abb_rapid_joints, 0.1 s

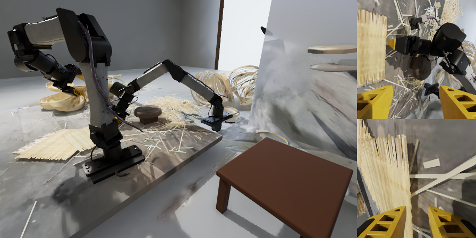R joints 50 146 116 -27 -32 50, 316 208 98, -11 70 -70, 12 -69 -71, 25. L joints 28 87 81 -90 48 7, 269 312 314, 30 -68 -67, 27 -61 74, 52. Camera -520 437 458, 70 -59 -40, -65 -76 0
T_ROB_R: MoveAbsJ [50.3,145.8,116.3,-27.1,-32.1,50.2], vmax, fine, tool0;
T_ROB_R: g_MoveTo 24.7;
T_ROB_L: MoveAbsJ [28.2,86.6,81.0,-89.6,48.4,6.9], vmax, fine, tool0;
T_ROB_L: g_MoveTo 52.5;

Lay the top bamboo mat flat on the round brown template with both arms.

T_ROB_R: MoveAbsJ [51.9,146.1,118.3,-27.8,-29.0,54.3], vmax, fine, tool0;
T_ROB_R: g_MoveTo 25.2;
T_ROB_L: g_MoveTo 51.9;
